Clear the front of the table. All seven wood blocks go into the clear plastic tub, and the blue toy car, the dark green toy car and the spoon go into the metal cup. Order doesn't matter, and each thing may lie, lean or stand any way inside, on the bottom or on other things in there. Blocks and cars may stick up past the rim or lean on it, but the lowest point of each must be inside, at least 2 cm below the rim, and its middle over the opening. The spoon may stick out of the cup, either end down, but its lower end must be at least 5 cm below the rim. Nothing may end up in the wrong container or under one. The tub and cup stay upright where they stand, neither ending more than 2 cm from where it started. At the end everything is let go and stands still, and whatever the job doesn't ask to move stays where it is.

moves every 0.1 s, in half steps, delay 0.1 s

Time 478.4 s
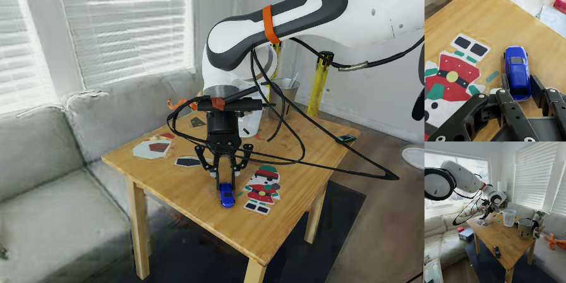C533 R508607363505574433400500493032e607518356

R504498499
R504498499
R504498499
R504498499
R506478501
R507458506
R519436526502508498490
R531418547504514499490
R541418568506518499490
R550426575507520497490
R554438574507522497490
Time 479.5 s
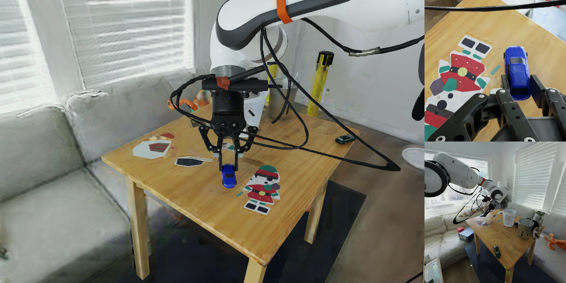C533 R510597370499577437400499500032e611515354

R543462548503516496490
R542466545505514497490
R541466549507516495490
R543460560511518496490
R536466546509514498490
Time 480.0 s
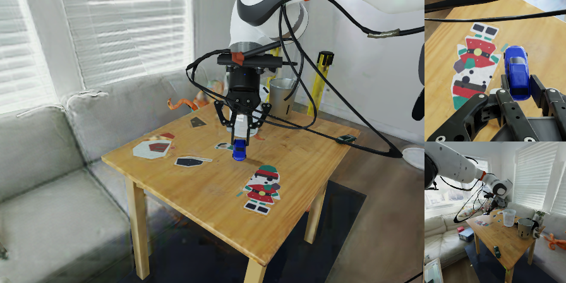C533 R517589383492581442401500512032e618510353

R537464550509516496490
R538464555511518496490
R540460565515520495490
R531470549511516496490
R530466553513516497490
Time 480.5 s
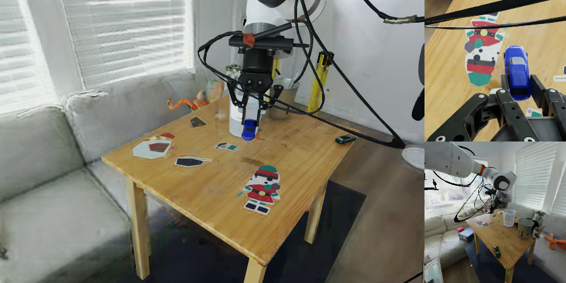C533 R524581394488585449403500523032e623507351

R531466557515518495490
R533462570520520494490
R524470554515516497490
R523466558517516495490
R524464564518518493490
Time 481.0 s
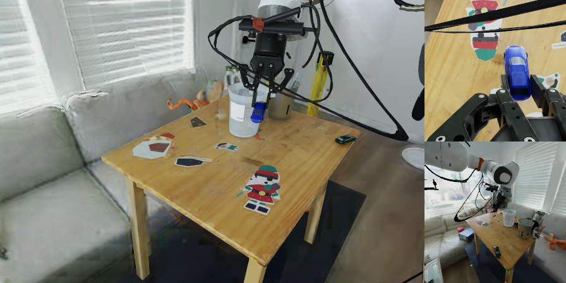C533 R531575404486590460406501534032e627505349

R528460575522522492490
R530454584524522491490
R531452586525524489490
R528454581525522489490
R528458581525522489490
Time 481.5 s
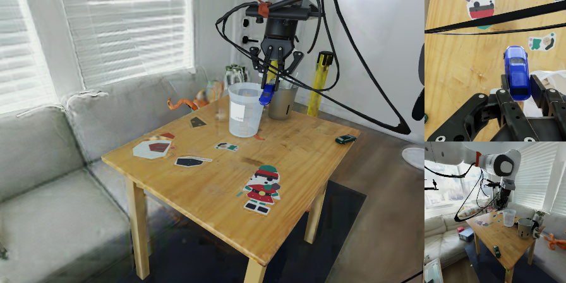C533 R538567417488596475411501546032e630504348

R530462586525522487490
R527470579523520486490
R528476583524520484490
R527480587524520482490
R521486580522516484490
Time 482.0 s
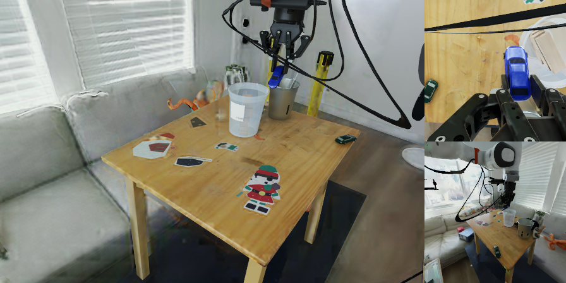C533 R546560431495600492419500558032e631504348

R519494586522518482490
R522502590525520479490
R514506580520516480490
R514514582522516480490
R512518580522516480490
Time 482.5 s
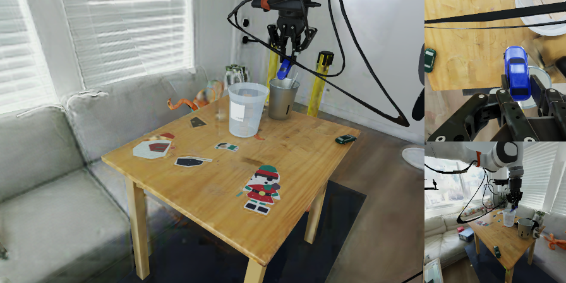C533 R554558444507599507427500568032e629505350

R511518576520514480490
R507520567516512483490
R503520558513510486490
R498520551511508488490
R497518544508504489490
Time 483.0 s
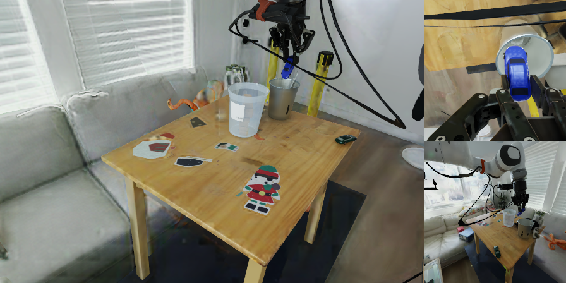C533 R560561455519597517433500574032e625507353

R493514535506502493490
R492512531505500495490
R490512531
R492512529
R492514529
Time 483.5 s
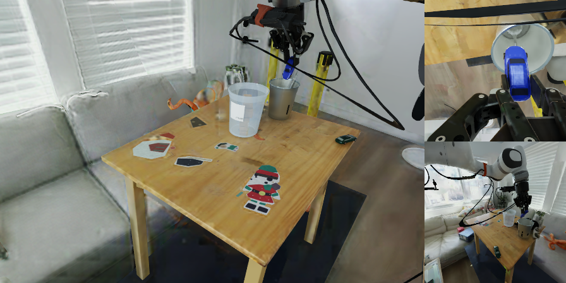C533 R561563458523595520435500576032e624508354

R492514529
R490512527
R489510522
R488508520
R486508518
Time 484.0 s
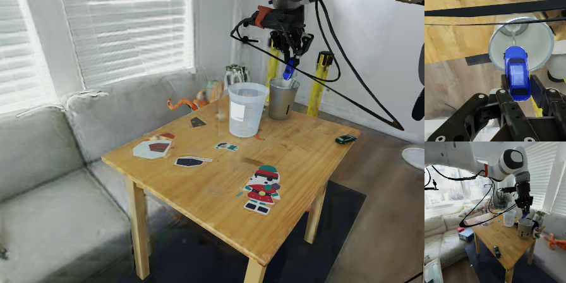C533 R562564460523595520435500576032e623509355

R486508518
R486508518
R489508516
R491506513
R496502507
hold
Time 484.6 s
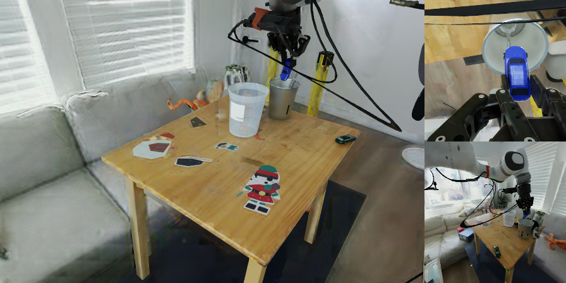C533 R560565462523595521435500576032e622510357

R504496499
R505496497
R505498495
R503500495
R503500495
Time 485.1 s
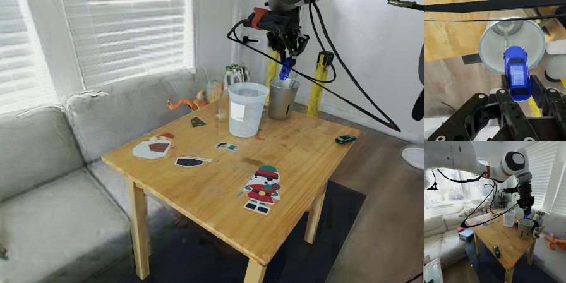C533 R560565463523595521434500575032e621510357

R503500495
R503500495
R503500495
R503520495
R503540495
R501564494
R499576496
R498576498
R498566498
R498552498503504505490
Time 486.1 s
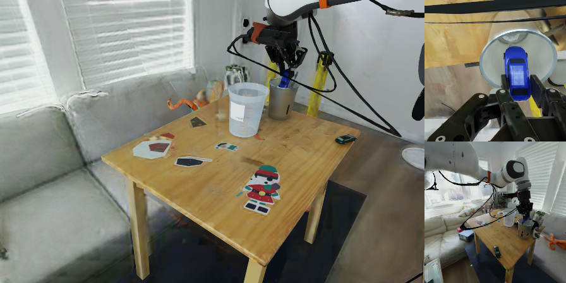C533 R560575463524595519433502574032e621510357

R498540498503504505490
R498532498504504503490
R498526498504504503490
R498524498504504503490
R496524499504504503490
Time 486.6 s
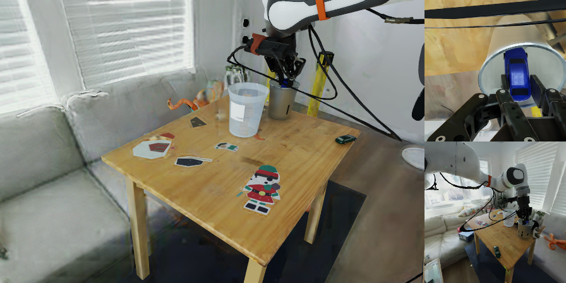C533 R561582462524595519433503574032e621510357

R496524499504504503490
R496522501505504503490
R496518501505504503490
R496512501505504503490
R496508501504504503490
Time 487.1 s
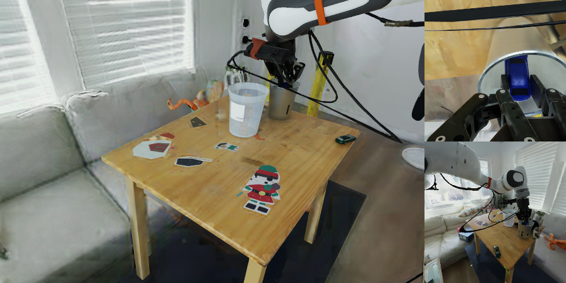C533 R561585462524595519433502574032e621510357

R496504501504504503490
R496504501504504503490
R498504500
hold
hold
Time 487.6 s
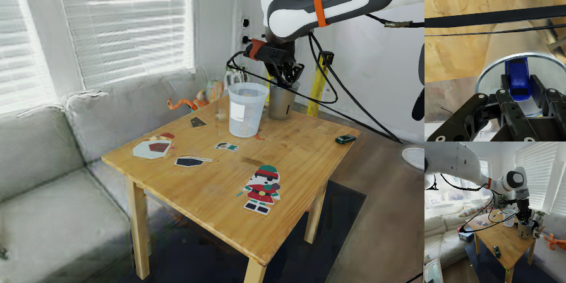C533 R560585463524595520434501575032e621510357

hold
R501496496
R501496496
hold
hold
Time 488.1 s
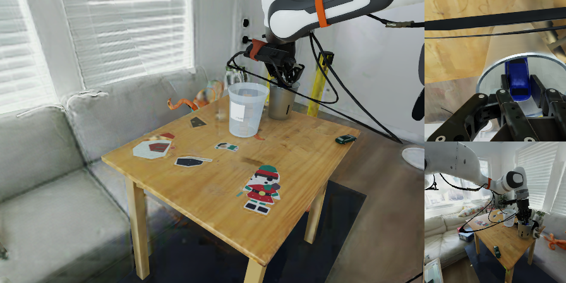C533 R560585463523595520434500576032e622510357

hold
hold
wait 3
R500494502500500500514
R498486502500500500509
R500458502500500500509
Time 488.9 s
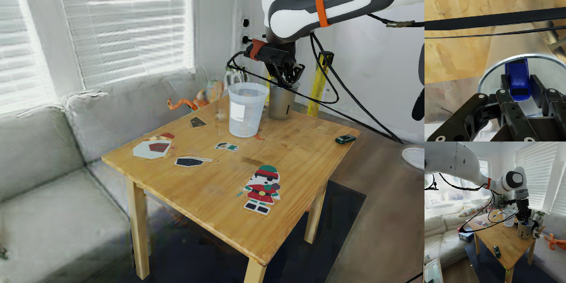C533 R560585462523595520434500575035e622510357

R500434500
R517422487492504509500
R534420472483506515500
R556446454472508525500
R571470443465508534500
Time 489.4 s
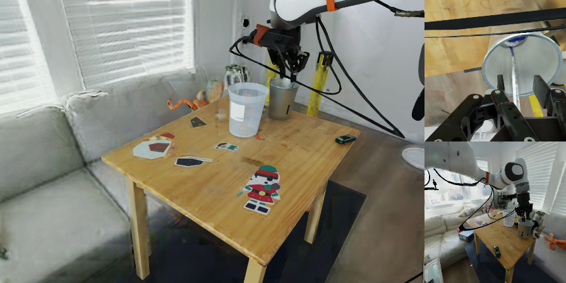C533 R562575461519596519436497577041e625508355

R559492449470504529500
R563512443469504530500
R560526435469504532500
R544526446474504527500
R550530447475504532500
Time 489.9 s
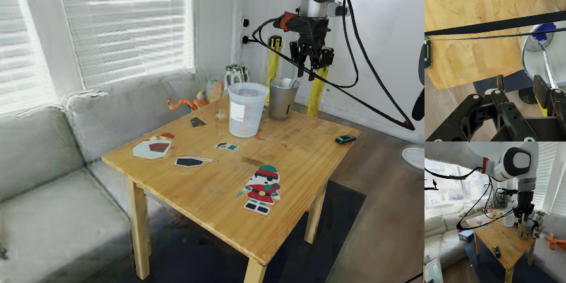C533 R574574453503600502442500581041e635503350

R552532447476506538500
R539526457481504535500
R548528455480506537500
R549528451479506541500
R537522459483504535500
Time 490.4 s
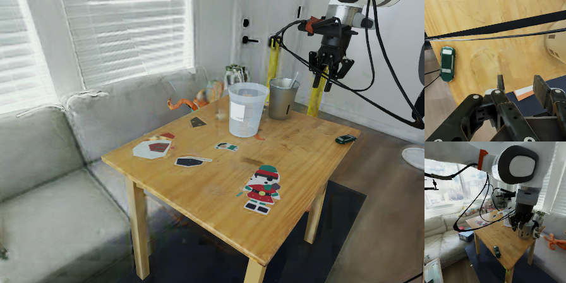C533 R584580445486598488446502584041e644500344

R543526460482506537500
R544528456481508541500
R531522466485506536500
R540524463486508540500
R544524462483510543500
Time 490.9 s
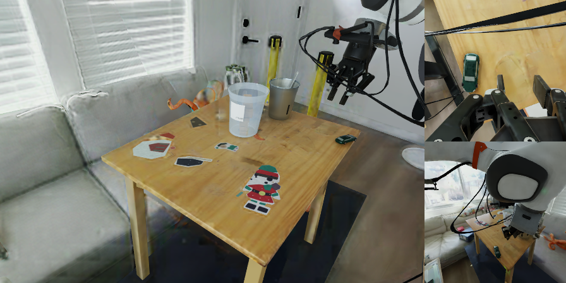C533 R594586437467591477449503586041e650499340

R533516470488508536500
R539516467486508538500
R535512466486508538500
R531510466486508538500
R531506470489506534500
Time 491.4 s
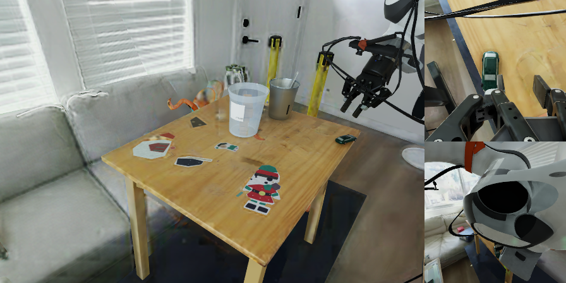C533 R603593431449581471454502589041e654498337

R524500474490504531500
R516492481492504529500
R511488486493504525500
R506484493496502522500
R505484497498502518500
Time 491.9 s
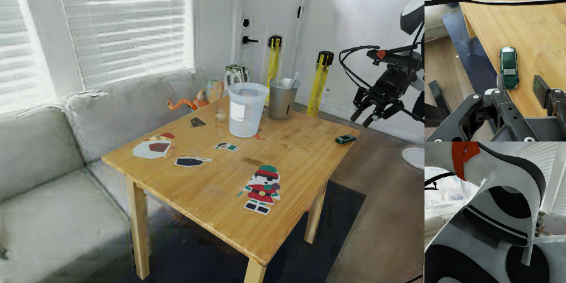C533 R608597425438572469457503590041e657498337

R504484499499502514500
R507484497499500514500
R509484498500500512500
R508482500500502512500
R504480501500502512500
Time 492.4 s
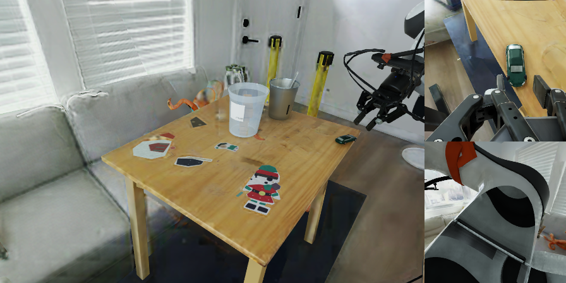C533 R610599424436570468457502590041e657499337

R501478504500500512500
R499476506500500510500
R496476507502500511500
R496476507502500511500
R498478508500500508500
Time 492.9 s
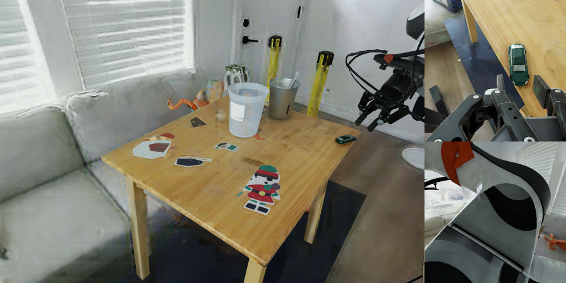C533 R611599423435569468457502590041e657498336

R500484508501500506500
R500490508
R499496506
hold
R500504502
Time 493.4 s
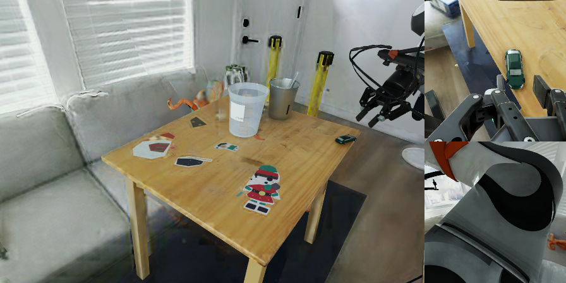C533 R611596424432567469458500591041e658498336

R500506502
R500506502
R500506502
R500506502
R500504502
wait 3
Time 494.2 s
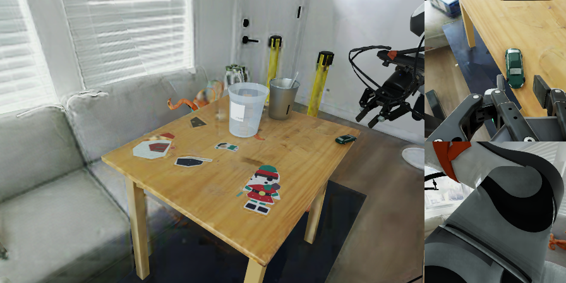C533 R611597424433567468457500590041e658499337

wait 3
R487510495500500500507
R475522491500500500507
R467532489500500500505
R467540489
R473544492
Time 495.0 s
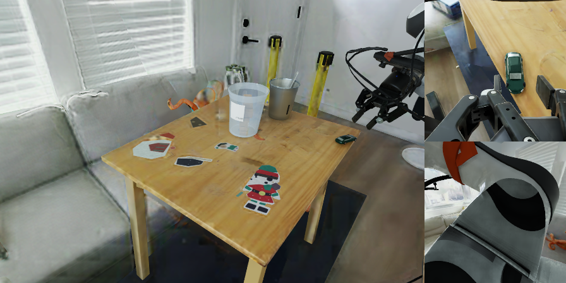C533 R608598423433566467456501590048e657499338

R478542496
R486532497
R490528500
R492526500504504499500
R492528500504504499500
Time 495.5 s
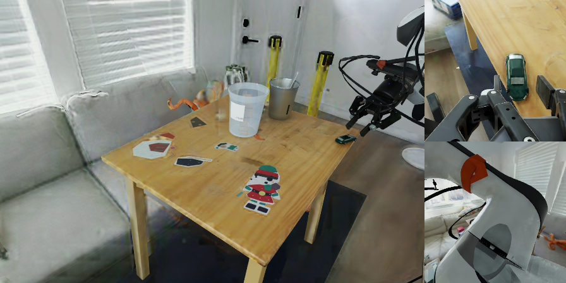C533 R605603422433566466456502590048e655499340

R494526501505504497500
R496526501505504497500
R496524501505504497500
R496520501504504499500
R498518502
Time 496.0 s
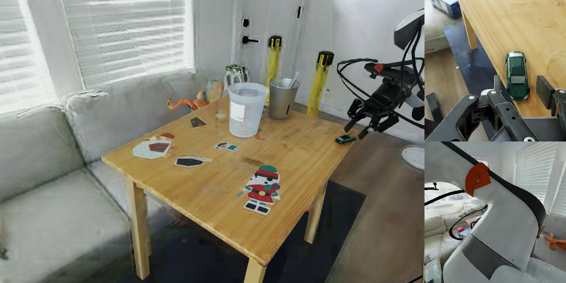C533 R604605422433566466456502590048e654499341

R498516502504504499500
R498514502505504497500
R500512502505504497500
R500512502505504497500
R498508498
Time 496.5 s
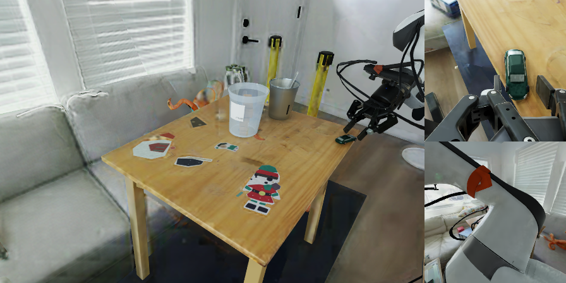C533 R604606422433566466456501590048e654499341

R497504495
R497498495
R499494496
R500492498
R500494498
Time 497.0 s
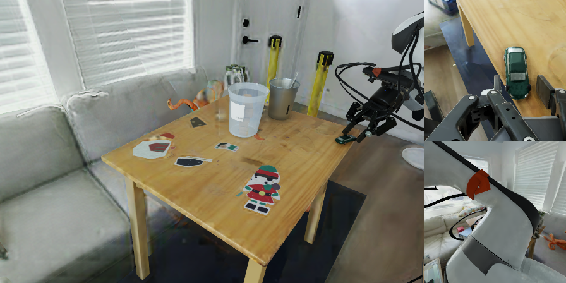C533 R603608422433567468457501590048e654499341

hold
hold
hold
hold
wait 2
R502502502498500500460
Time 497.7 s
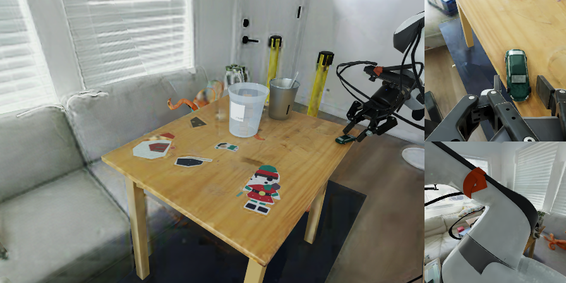C533 R603607422433567468457500590048e655499340

R502502502498500500460
R502502502498500500460
R502502502498500500466
R502502502498500500470
R502502502500500500471
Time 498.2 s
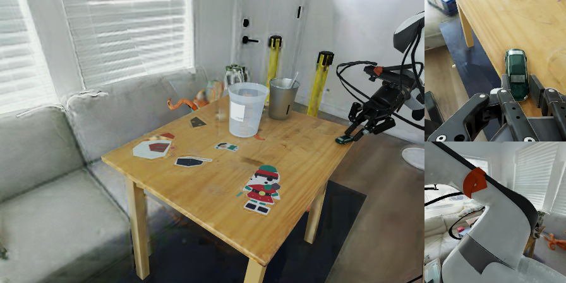C533 R603607422433567468457500590030e655499340

R502502502500500500471
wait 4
R499480504
R497460505
R484428517501496496490
R470402525504492491490
R448380534508484481490
R432372541514480472490
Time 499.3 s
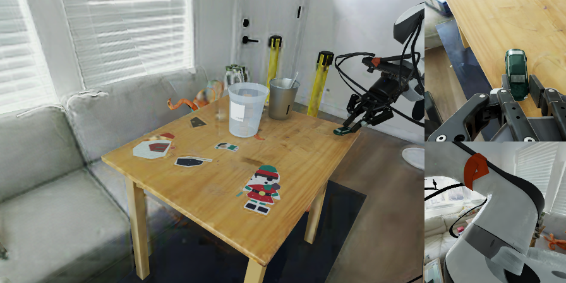C533 R601600426434568469458499591030e654499340

R423372546518478463490
R425378550521478455490
R431392549524480454490
R438406553524482452490
R444424556524484452490
